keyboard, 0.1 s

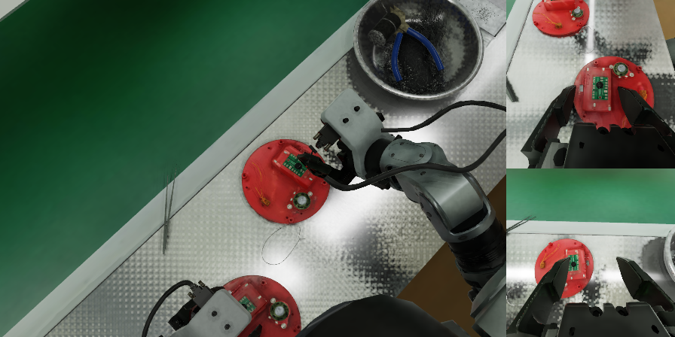R 94 669 267, -55 67 50, 69 2 73, 69. L -20 714 43, 51 69 51, 71 0 -71, 63. Camera 729, 0 95 32, 100 0 0

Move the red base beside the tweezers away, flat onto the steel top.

R> a4 f1 s3 q1 x1
